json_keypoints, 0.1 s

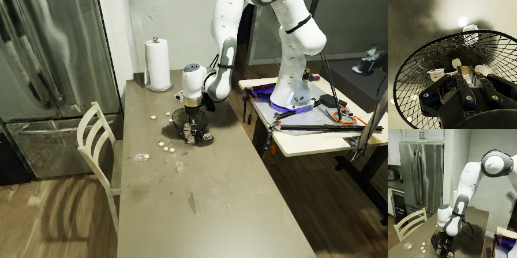R 503 56 43, 0 -1 -100, 5 100 -1, 22. Camera 658 1011 823, -13 -77 -62, -99 17 0
{"arm": {"points": [503.2, 57.4, 163.0, 502.1, 35.0, 43.2, 504.0, 77.1, 42.7]}}

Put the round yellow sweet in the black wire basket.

{"arm": {"points": [503.2, 55.6, 162.9, 502.7, 45.1, 42.9, 503.5, 65.4, 42.8]}}
